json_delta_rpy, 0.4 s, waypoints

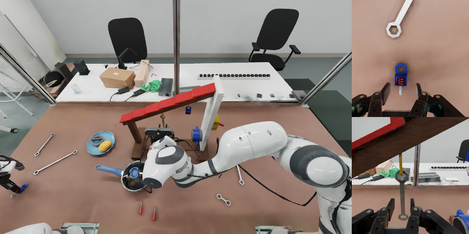R 515 76 289, 94 -3 -34, -3 -100 0, 31. L 238 944 48, -22 8 -97, -35 -94 0, 52. Camera 69 1 930, 63 0 -78, 0 -100 0

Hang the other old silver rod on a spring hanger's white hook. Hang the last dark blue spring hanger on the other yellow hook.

{"right": {"position": {"x": 0.1, "y": 0.0, "z": -0.2}, "rotation": {"roll": 0.1, "pitch": 0.1, "yaw": 0.0}}, "left": {"position": {"x": 2.1, "y": 5.3, "z": -4.3}, "rotation": {"roll": 0.0, "pitch": 0.2, "yaw": -0.6}}}
